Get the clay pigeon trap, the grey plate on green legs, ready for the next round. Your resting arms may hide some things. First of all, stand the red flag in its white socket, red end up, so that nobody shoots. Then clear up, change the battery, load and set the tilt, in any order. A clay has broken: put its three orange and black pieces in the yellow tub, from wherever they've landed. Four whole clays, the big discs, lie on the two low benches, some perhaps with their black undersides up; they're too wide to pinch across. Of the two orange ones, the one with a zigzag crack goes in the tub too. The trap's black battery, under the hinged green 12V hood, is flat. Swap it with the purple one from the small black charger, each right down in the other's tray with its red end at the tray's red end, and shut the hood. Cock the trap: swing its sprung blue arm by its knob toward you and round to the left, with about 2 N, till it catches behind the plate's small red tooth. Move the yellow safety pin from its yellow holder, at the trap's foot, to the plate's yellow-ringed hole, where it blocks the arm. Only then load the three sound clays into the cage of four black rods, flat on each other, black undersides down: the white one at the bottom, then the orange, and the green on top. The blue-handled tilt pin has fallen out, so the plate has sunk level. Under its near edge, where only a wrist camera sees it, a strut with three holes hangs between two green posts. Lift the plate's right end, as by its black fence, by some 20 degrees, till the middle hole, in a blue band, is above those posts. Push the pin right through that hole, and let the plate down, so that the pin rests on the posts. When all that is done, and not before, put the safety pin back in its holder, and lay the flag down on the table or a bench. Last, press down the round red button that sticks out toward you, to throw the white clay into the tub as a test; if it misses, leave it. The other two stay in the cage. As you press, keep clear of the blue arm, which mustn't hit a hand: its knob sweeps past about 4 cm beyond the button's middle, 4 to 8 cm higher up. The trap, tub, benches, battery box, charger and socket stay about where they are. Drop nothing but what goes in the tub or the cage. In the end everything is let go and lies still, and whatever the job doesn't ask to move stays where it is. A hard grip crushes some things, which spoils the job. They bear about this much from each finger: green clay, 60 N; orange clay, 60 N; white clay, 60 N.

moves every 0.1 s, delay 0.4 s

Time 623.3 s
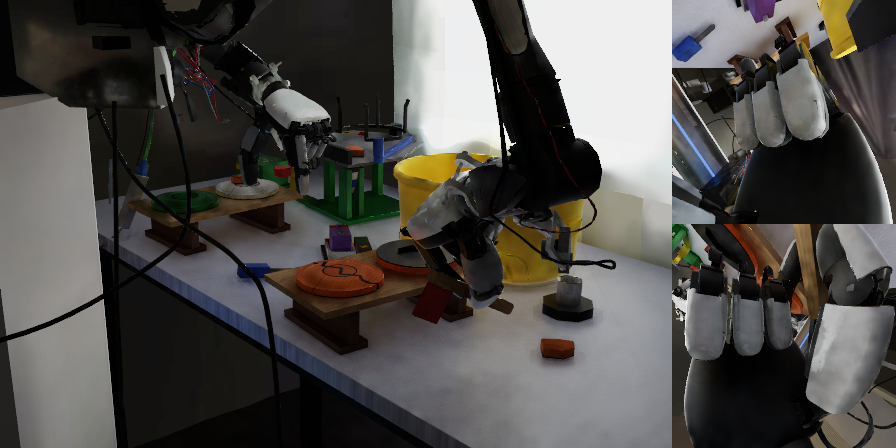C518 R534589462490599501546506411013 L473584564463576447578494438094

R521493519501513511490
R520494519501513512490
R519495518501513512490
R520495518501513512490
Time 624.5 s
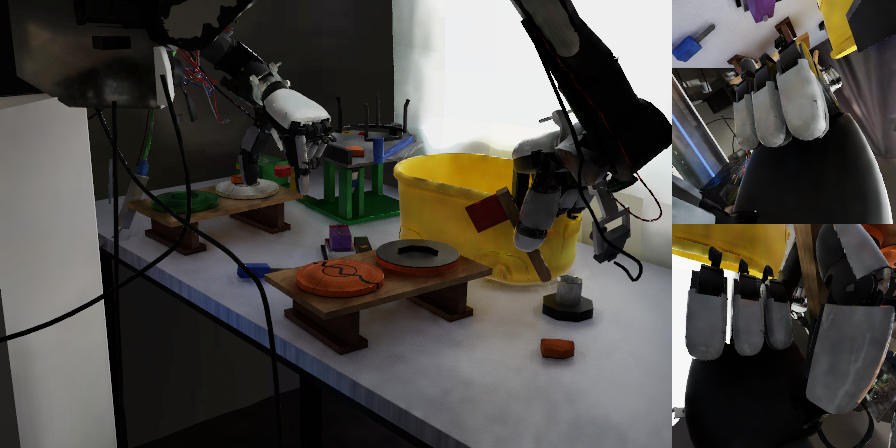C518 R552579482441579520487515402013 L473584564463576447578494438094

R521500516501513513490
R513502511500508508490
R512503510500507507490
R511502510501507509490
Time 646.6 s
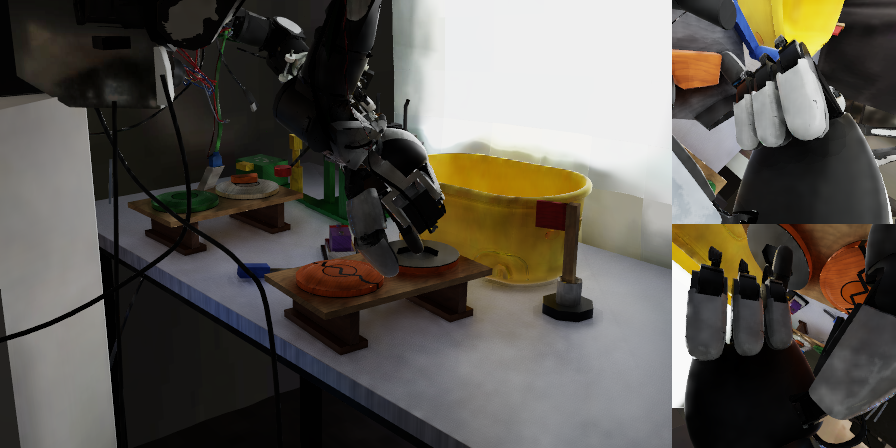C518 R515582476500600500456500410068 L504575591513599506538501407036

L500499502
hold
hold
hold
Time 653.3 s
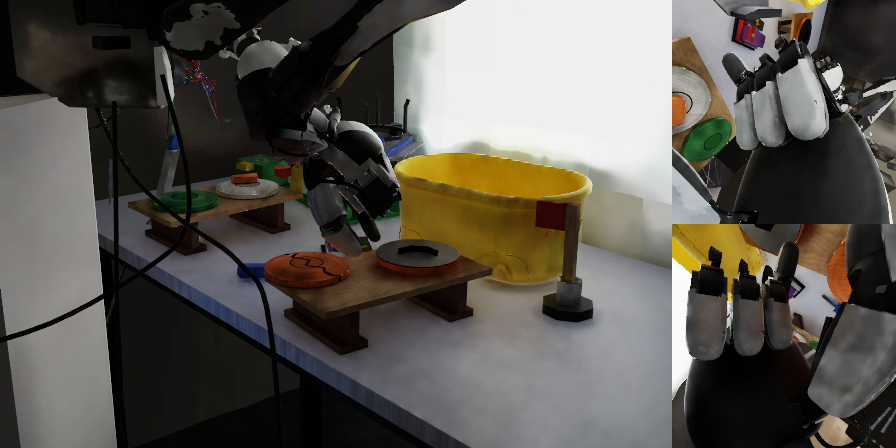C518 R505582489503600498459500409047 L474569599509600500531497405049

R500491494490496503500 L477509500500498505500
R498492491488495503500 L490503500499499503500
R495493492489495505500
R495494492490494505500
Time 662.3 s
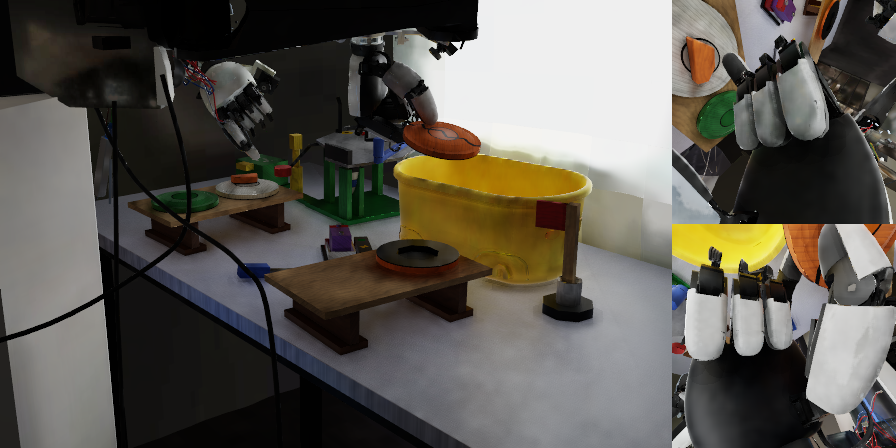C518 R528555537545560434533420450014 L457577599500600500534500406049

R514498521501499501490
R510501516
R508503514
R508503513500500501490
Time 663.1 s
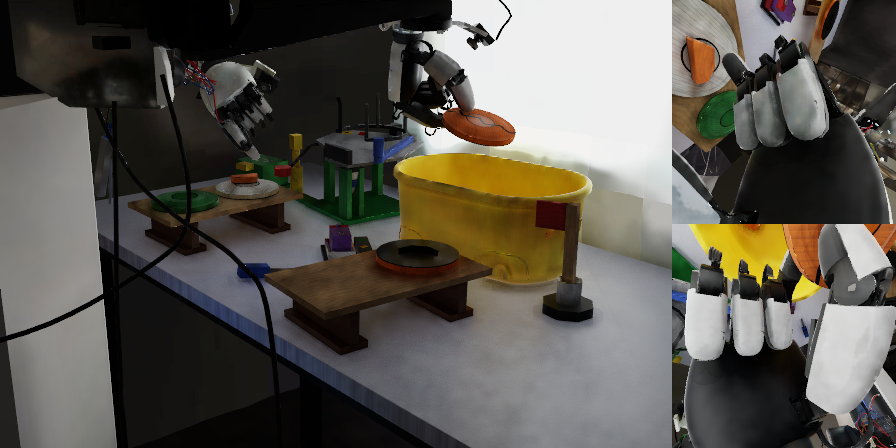C518 R543554553547563438538423449014 L457577599500600500534500406050

R503501508
R504501507
R502501505
R500500503
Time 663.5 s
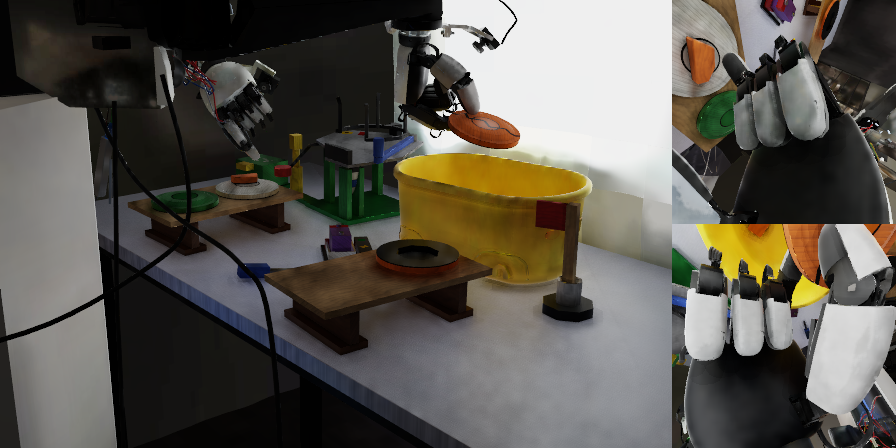C518 R545555556546564438539423449014 L457577599500600500534500406050

R499499502
R499499502
hold
hold
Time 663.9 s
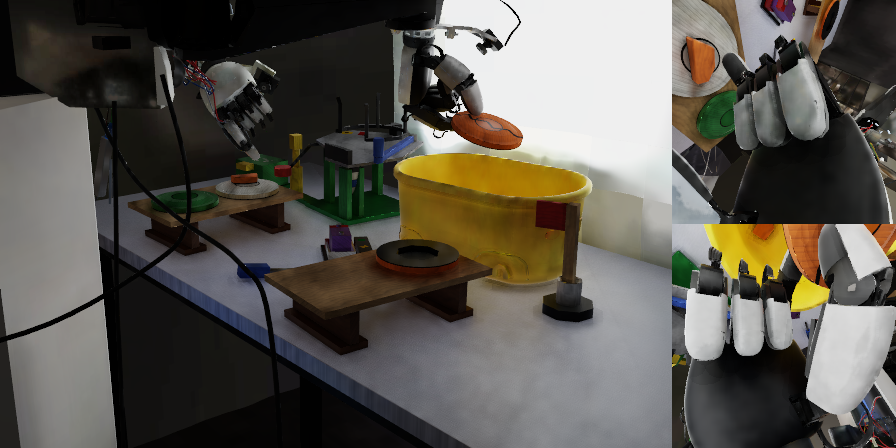C518 R546556558546564438539423449014 L457577599500600500534500406050

hold
hold
hold
R501500500500500500540 L497502488500500500490
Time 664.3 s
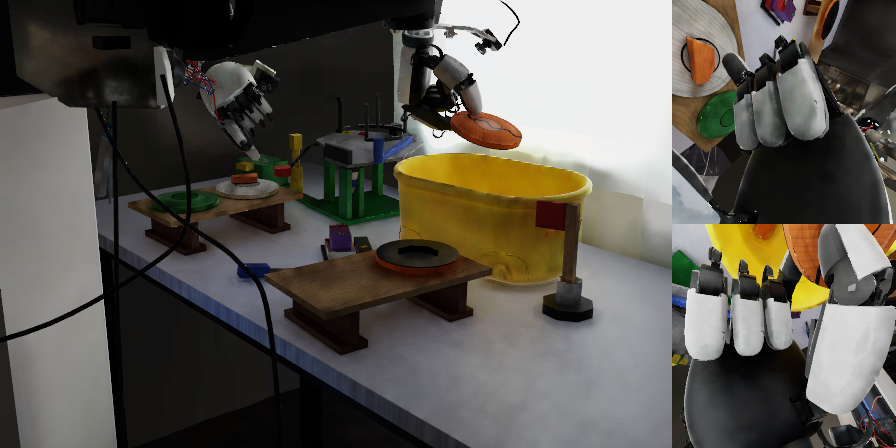C518 R546556558546564439539423449014 L457577599500600500534500406050

R500500500500500500540 L494504478500500500490
R500500500500500500540 L494503480500500501494
R500500500500500500540 L495508487
R500500500500500500533 L497513493
R500500500500500500523 L497515494
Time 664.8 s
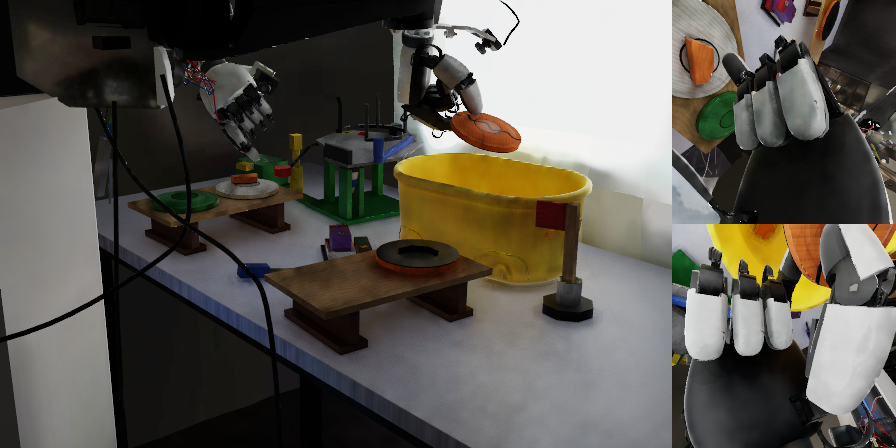C518 R546556558546564439539423449023 L457578598501600501534500406048

R500500500500500500514 L498515494
R500500500500500500509 L499512496
R500500500500500500507 L500511498
R500500500500500500506 L500510499
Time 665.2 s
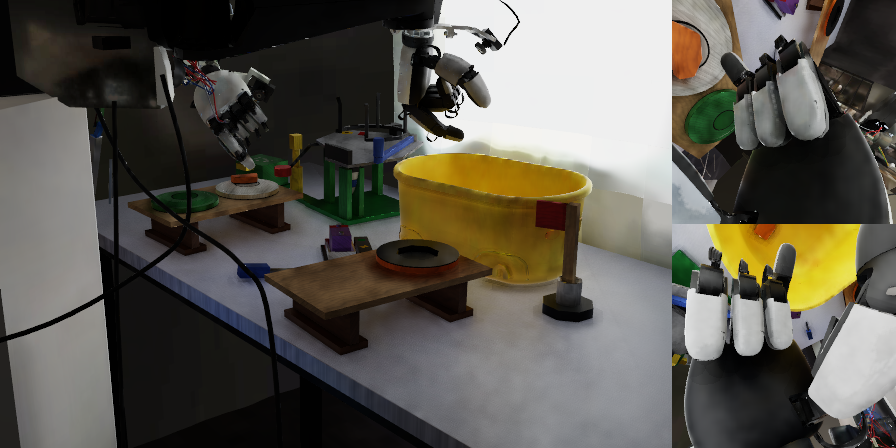C518 R546556558546564439539423449062 L455582593500600502534502406045

R500500500500500500505 L500510500
R500500500500500500505 L500509499
R500500500500500500505 L500508499
R500500500500500500505 L501505499
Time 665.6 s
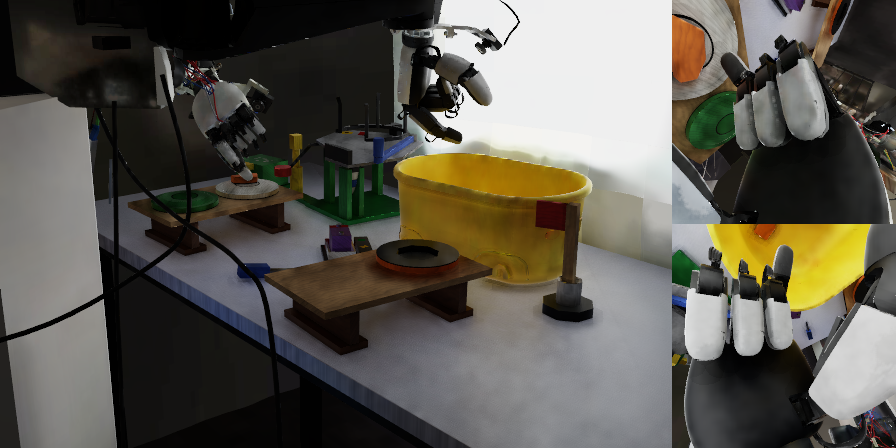C518 R546556558546564439539423449066 L455585592500600501534501406045

L500503500
hold
hold
hold
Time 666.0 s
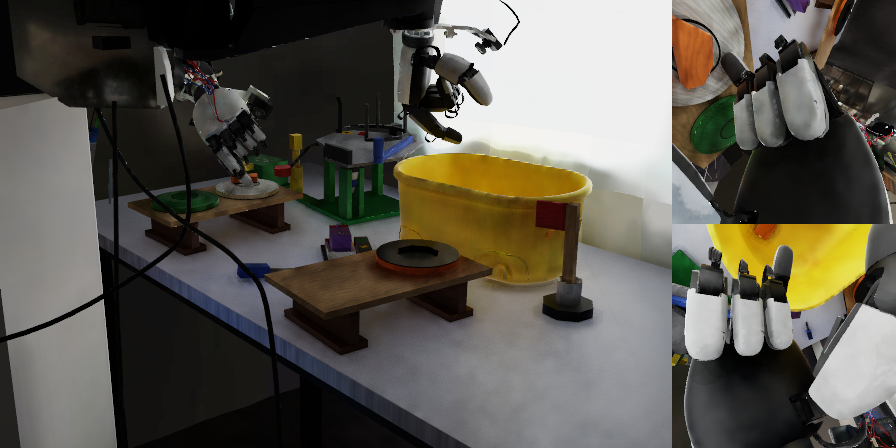C518 R546556558546564439539423449067 L455588591500600501534501406045

hold
L500501500500500500460
L500501500500500500460
L500501499500500500470
L500500500500500500482
L500500500500500500482
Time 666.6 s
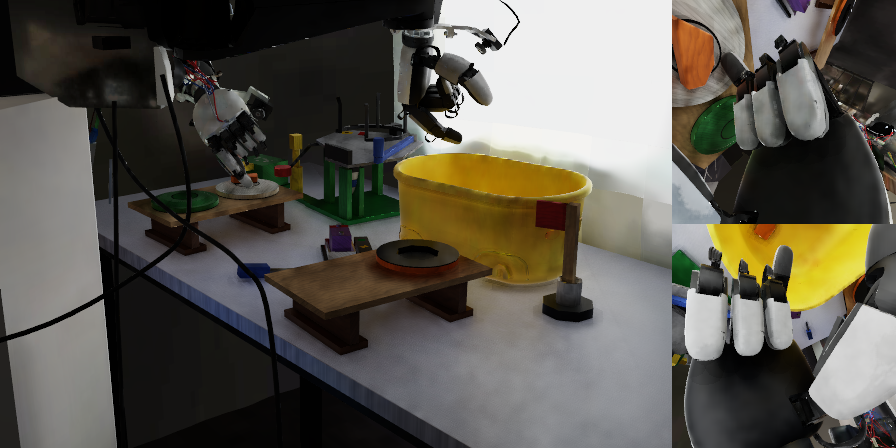C518 R546556558546564439539423449067 L455588592500600501534501406038

L500500500500500500482
hold
hold
hold
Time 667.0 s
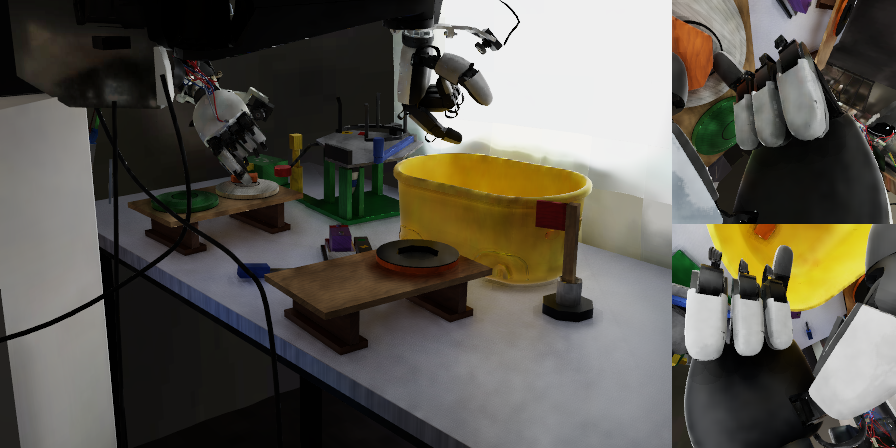C518 R546556558546564439539423449067 L455588592500600501534501406022

hold
R500501492505501501500 L501485500
R501501484509502502500 L502470499
R503502478512502503500 L504458500
R508501480508502502500 L503466503
R507501479509502502500 L513473500501498496490
R504502477511503502500 L522477495499495495490
R499502475513503502500 L532474490499495493490
R503501478509502501500 L522481493500497495490
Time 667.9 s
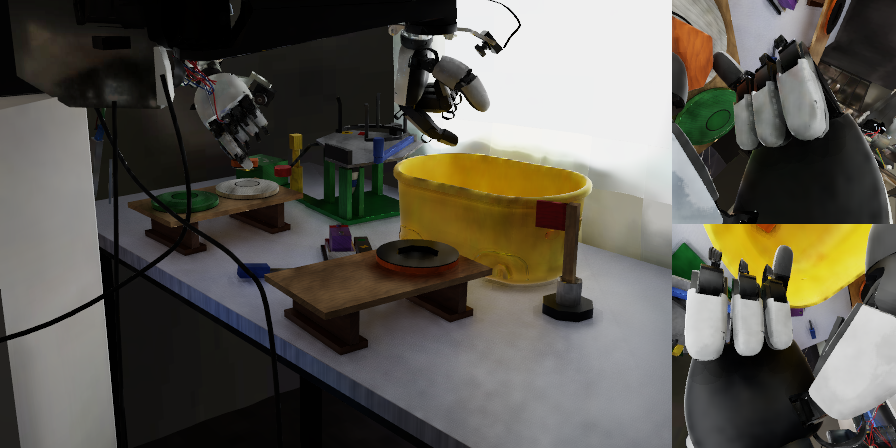C518 R545557554544571445540430442068 L456579591499600500534500406022

R503501478509503502500 L524484494500497495490
R501502478511504502500 L527487493499495496490
R498502475513504503500 L536484490499494494490
R500502479509503502500 L527488491500497496490
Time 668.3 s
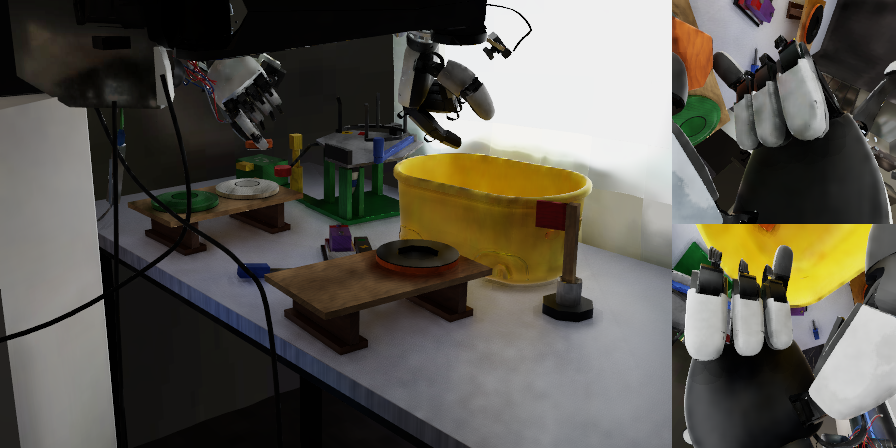C518 R545557547540579453540439432068 L464571588503600498539497408022

R501503478508505502500 L527489490500498496490
R499504478510506502500 L530489489499496497490
R496504477512506503500 L537487487499495497490
R499504480508505502500 L527490489500498497490
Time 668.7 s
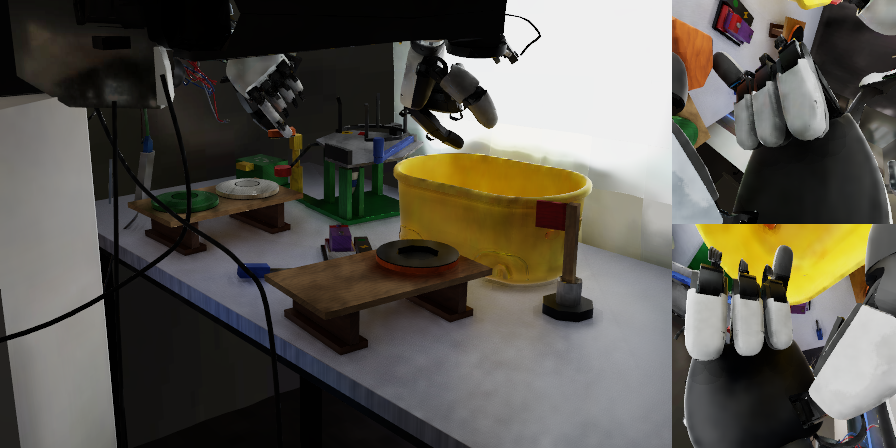C518 R545558541537585463538450422068 L474566586507600497546494411022

R499505480507506503500 L528491489500498497490
R497506479509507503500 L531492488499497499490
R494506478510507504500 L538490487500496499490
R497505480507505502500 L529492488500498499490
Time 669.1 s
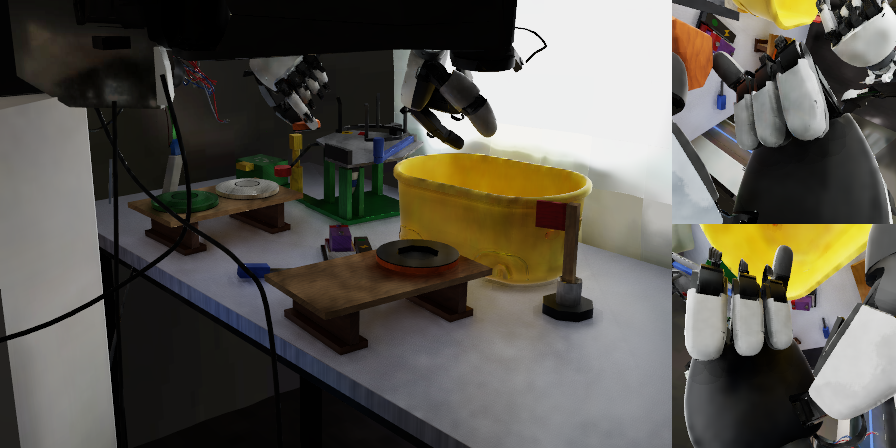C518 R544558535532591473534462414068 L484563583510599497552492415022

R498506480507506503500 L529494488500498499490
R495508479508508504500 L532495488500496500490
R494509476508510504500 L539493487500495500490
R497507481505507503500 L529494488
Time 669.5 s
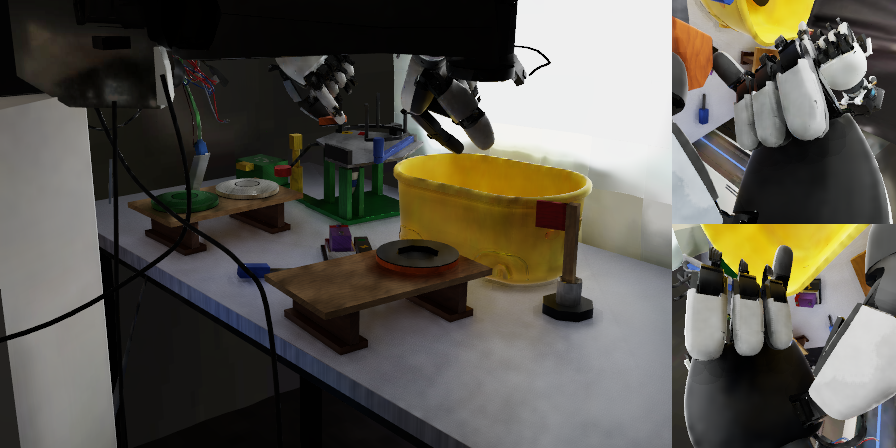C518 R542560528527594481529473408068 L495560579511599496556491418022

R497508480505507503500 L529498488501498500490
R495510478507509504500 L532503488501495502490
R493512473507510505500 L539504487501494501490
R497509478504507503500 L529502487
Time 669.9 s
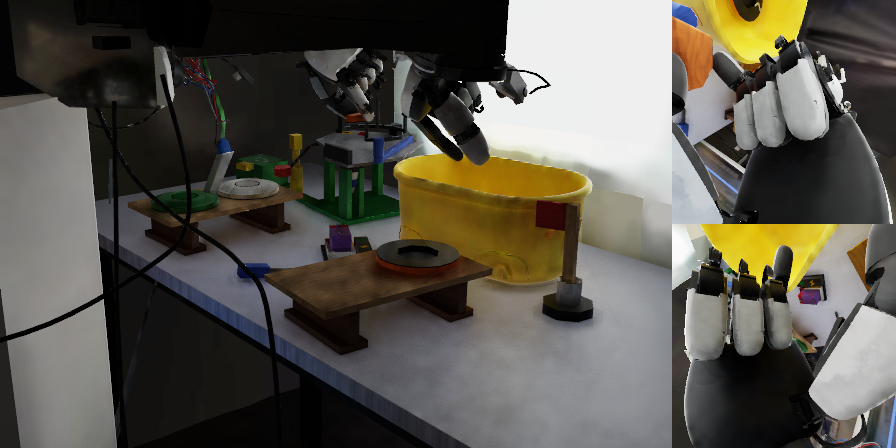C518 R541562522521597488520484403068 L507558575510599496561491421022

R498511478503508503500 L528507487501497502490
R498515477504510505500 L530512488501495504490
R496518474503510505500 L535514489502495503490
R498514478502508504500 L526511486501497502490
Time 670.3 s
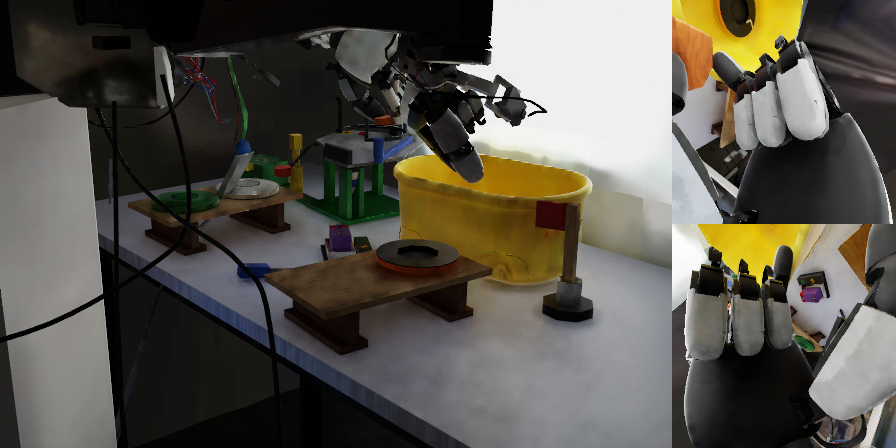C518 R539566514515599495510493401068 L519559571508600497566492426022

R500514482501507503500 L520510489501498501490
R501515486501506504500 L516509492501498501490
R502516487500505504500 L513508496501497502490
R503514489500503502500 L511507496
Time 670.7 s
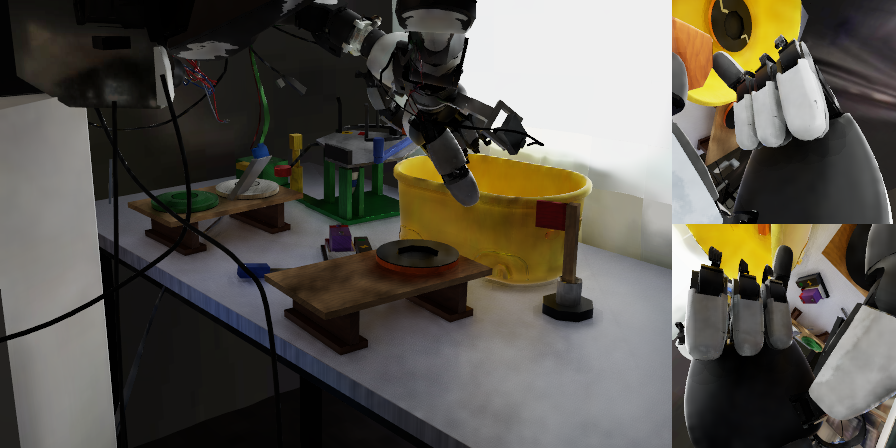C518 R538571508508600498500498400068 L528563569504600498572496431022

R504510491501503501500 L510505496501499501490
R503509493 L507504497
R502507494500503501500 L506503498
R502507494500503501500 L506504498500499500490
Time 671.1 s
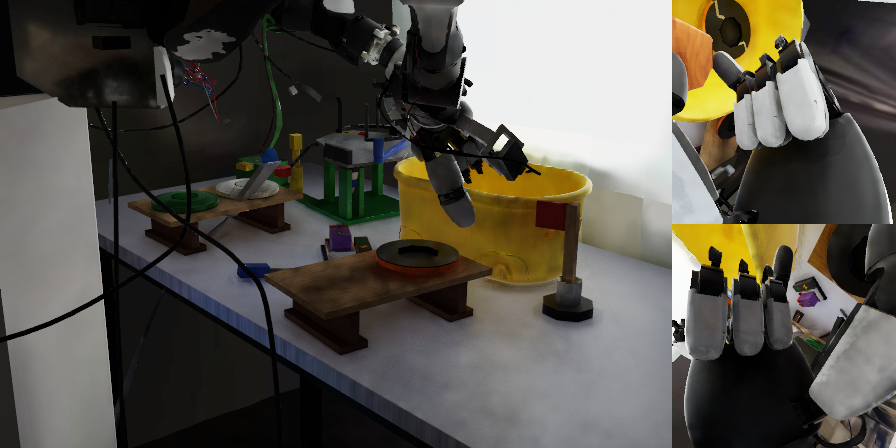C518 R537576503503600499493499400068 L534566566502600499574498433022

R501507495500503502500 L506504499500498501490
R501507495 L505504498
R501505497 L504502499
R501502498
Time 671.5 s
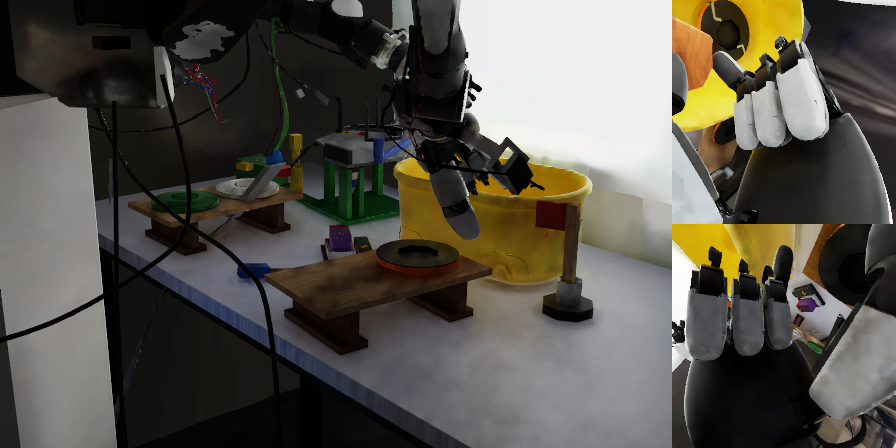C518 R538579500502600500489500401068 L537567565501600499575499434022

hold
hold
hold
L499500501501500500530
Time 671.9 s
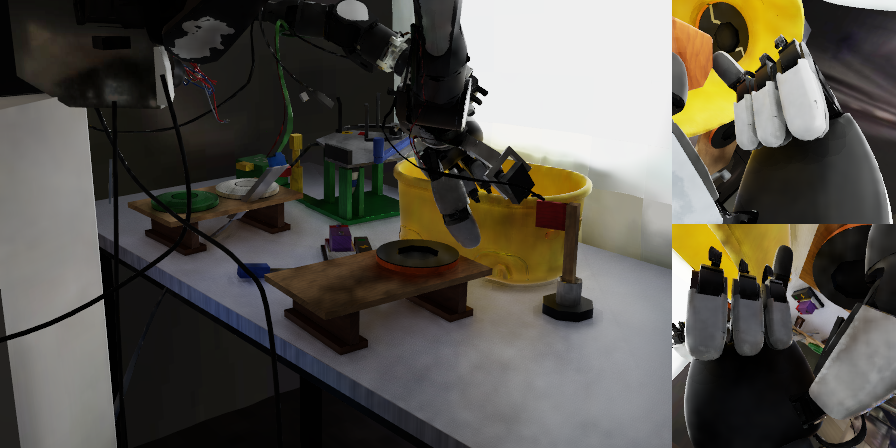C518 R539581499500600500487500401068 L538569564500600499576499435022

L499499501501500500530
L500499501500500500523
L500499500500500500515
L489491505503505496510
L478482510506510491507
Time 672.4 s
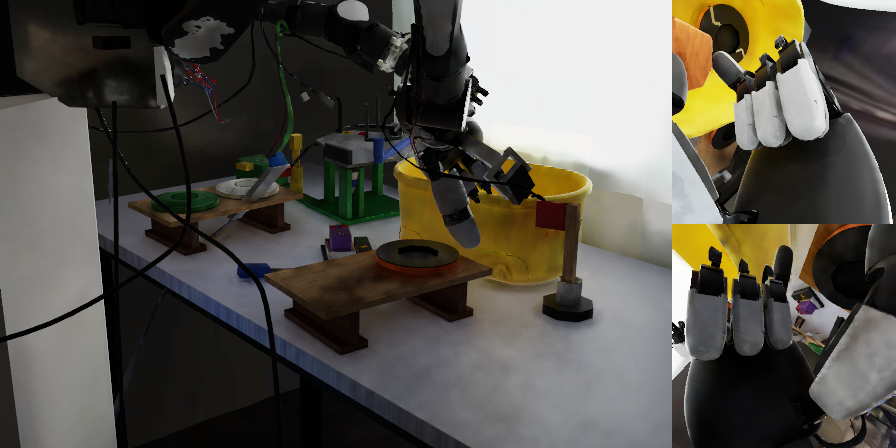C518 R539581499500600500487500401068 L538569564500600500576500435027

L469478514506511490505
L467479518506510490505
L468482518506510489500
L468485516506510489500
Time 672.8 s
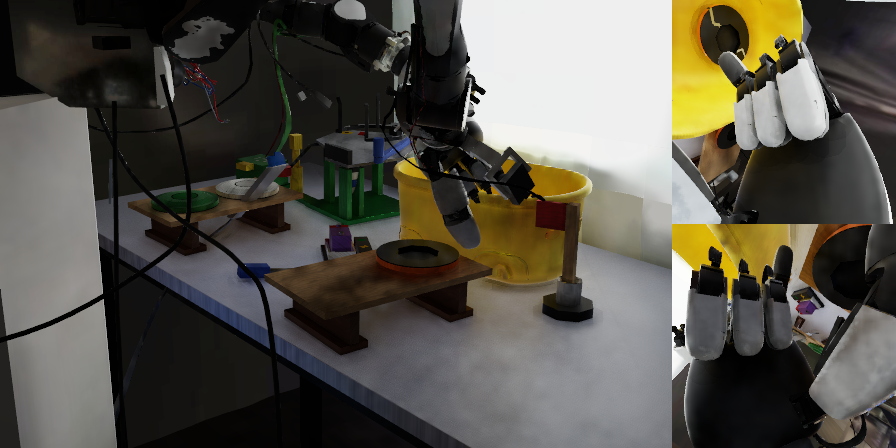C518 R539581499500600500487500401068 L536566565507600505570499429041

L469490516506509490500
L470494516507509491500
L472500515507509491500
L473504514508510490500
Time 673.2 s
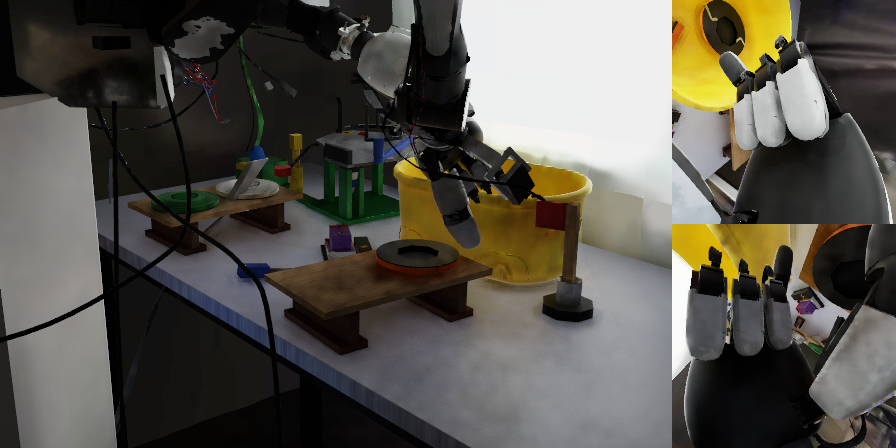C518 R539581499500600500487500401068 L527559569523597512559496419042

L478515511505507494500
L485521508502503498500
L491521505501501499500
L495513502
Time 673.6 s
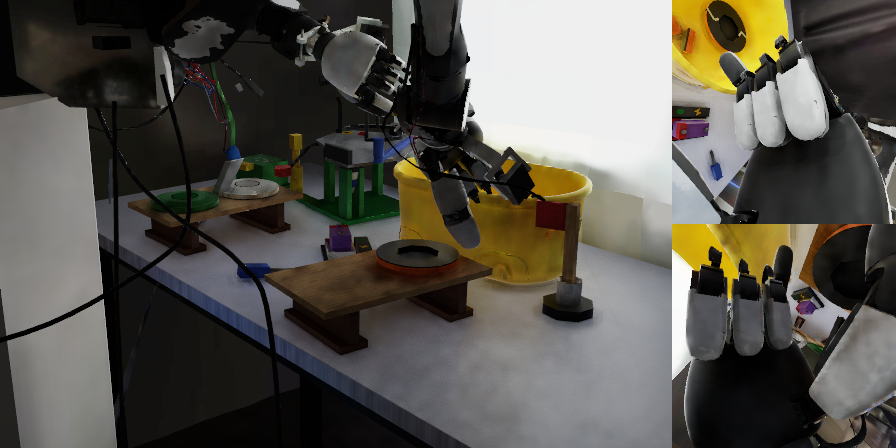C518 R539581499500600500487500401068 L518556573541589519545499411042

L497511500
L499510500
L500511499
L500510499
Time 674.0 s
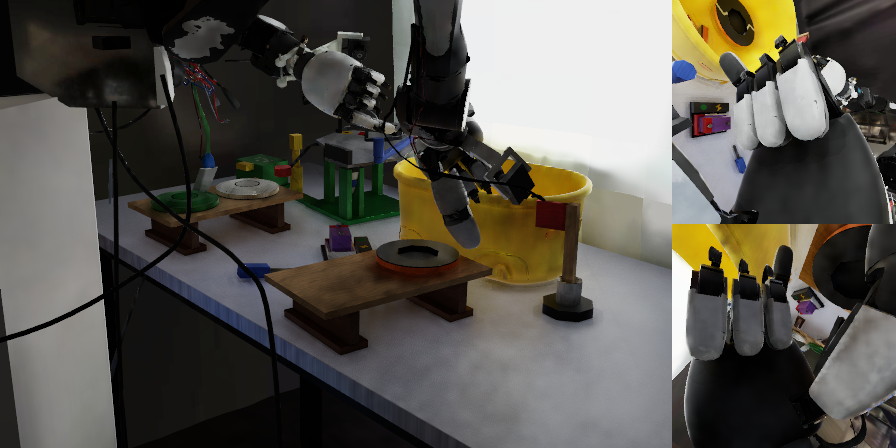C518 R539581499500600500487500401068 L513562576547586521540501408042

L500509499
L500509499
L500509500
L500506500
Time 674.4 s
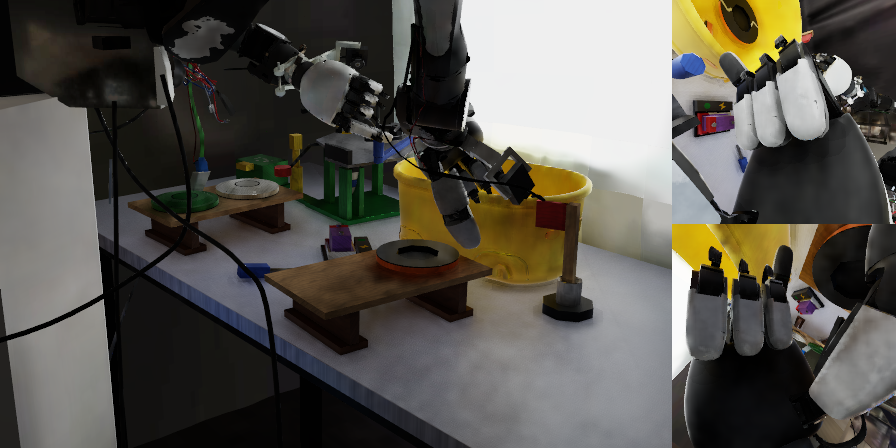C518 R539581499500600500487500401068 L512566576547586521540500408042

L501503500
hold
hold
hold
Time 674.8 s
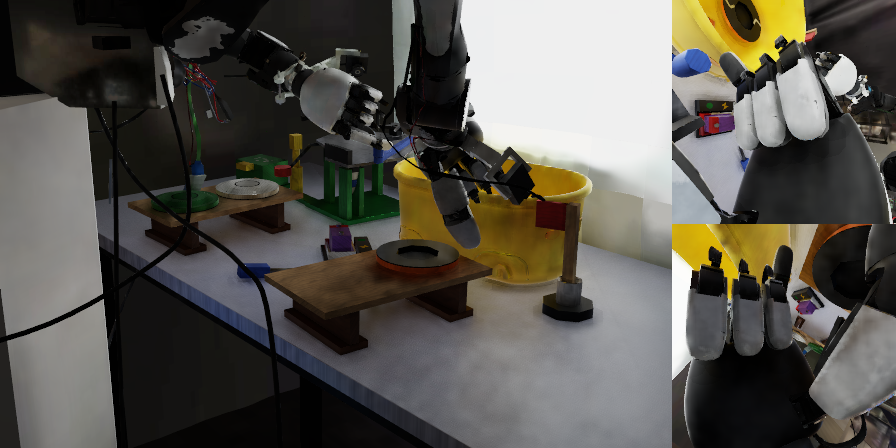C518 R539581499500600500487500401068 L512569576546586521540500408042

hold
L500500500500500500460
L500500500500500500460
L500500500500500500468
L500500500500500500487
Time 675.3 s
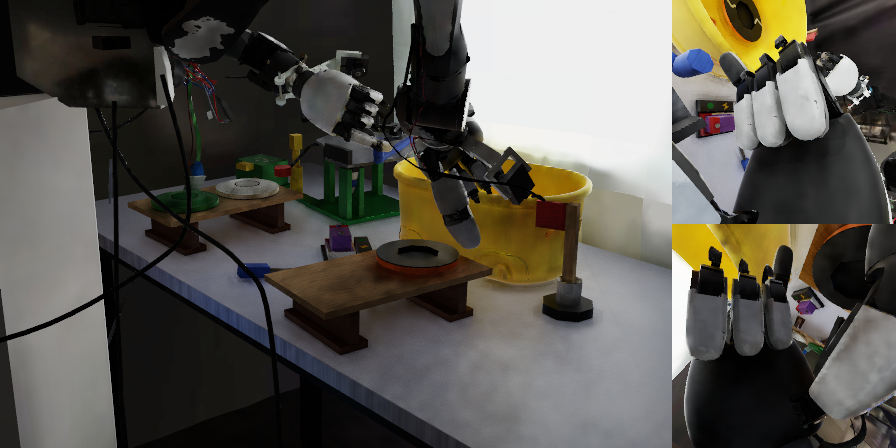C518 R539581499500600500487500401068 L512569576546586520540500408042

L500500500500500500487
L500500500500500500487
hold
hold
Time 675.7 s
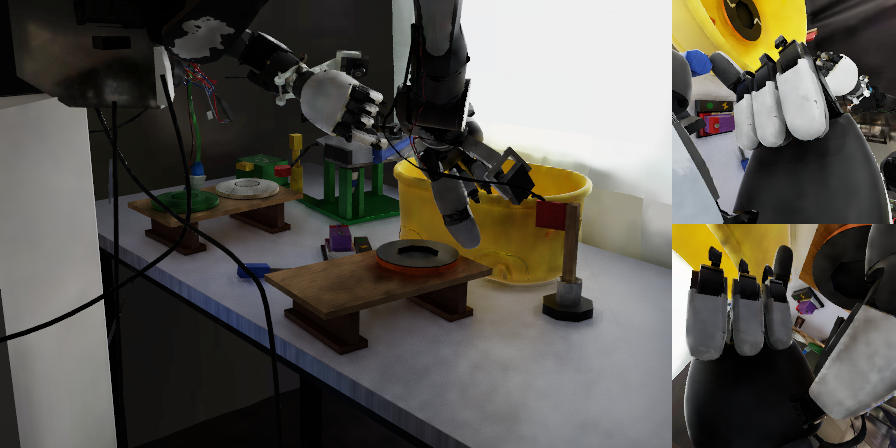C518 R539581499500600500487500401068 L512569576546586520540500408017

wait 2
L493500503500499501490
L486500507500497500490
L481500511500496500490
L479501512499496501490
L474500517500495501490
L469500523500493501490
L476500518500495501490
L477500521500495501490
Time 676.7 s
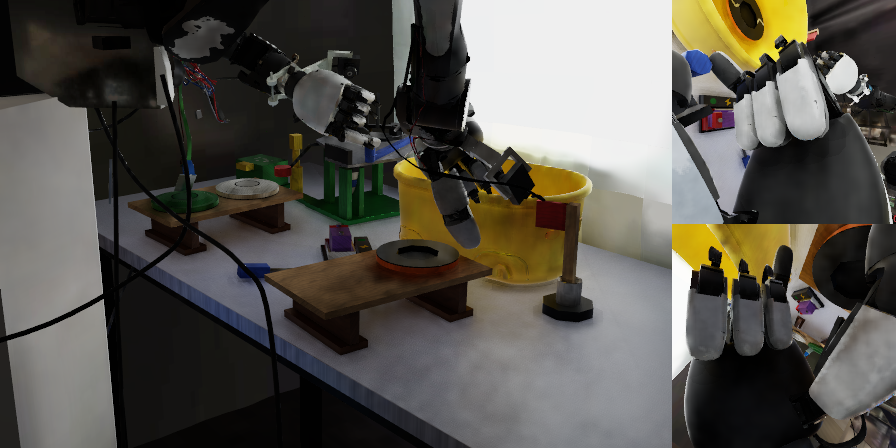C518 R539581499500600500487500401068 L507569578546586522542500409017

L475500525500494501490
L480500520500495501490
L480500523500495502490
L479499528500494501490
